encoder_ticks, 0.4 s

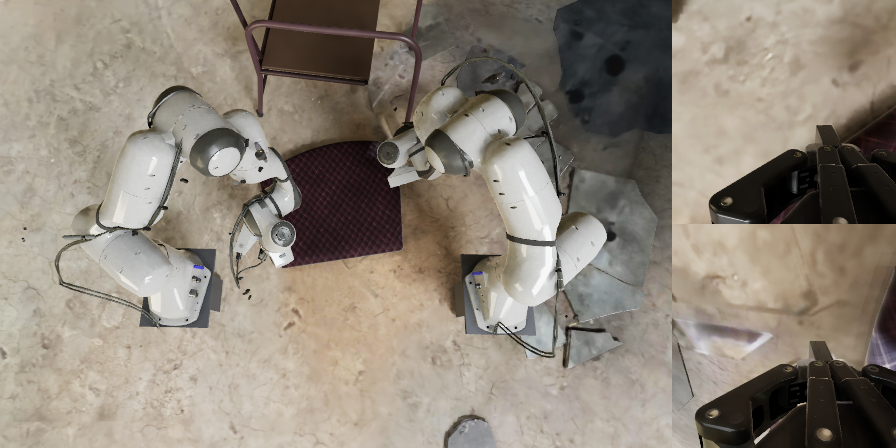R joints 41 56 -11 -111 -83 161 101, 491 -246 -168, 41 -29 -87, -16 91 -38, 0. L joints -39 48 -14 -143 90 152 -36, 137 259 -162, 13 32 -94, 95 -30 3, 0. Camera -184 -11 1222, 28 1 -96, 2 -100 -1
2510,2688,1922,780,1104,3878,3194,0,1605,2588,1889,416,3072,3773,1641,0

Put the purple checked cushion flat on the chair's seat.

2512,2783,1928,864,1096,3880,3225,0,1587,2708,1907,509,3126,3769,1592,0
